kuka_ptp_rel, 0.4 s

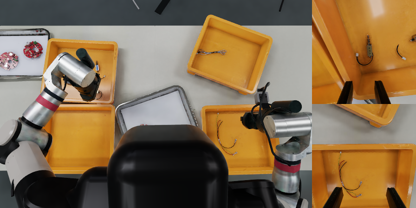R joints -3 -36 -28 -130 -43 108 -85, 228 -398 170, 15 -3 -99, -1 -100 3, 65. L joints -52 51 -30 -89 56 95 -20, 361 263 103, -8 2 -100, 96 -25 -9, 30. Camera 163 -9 998, 15 0 -99, -1 -100 0

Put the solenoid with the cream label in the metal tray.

L: PTP_REL {A1 -2.75, A2 -3.40, A3 -3.57, A4 15.18, A5 -1.21, A6 -7.97, A7 6.08}
L: GRIP(29.9)
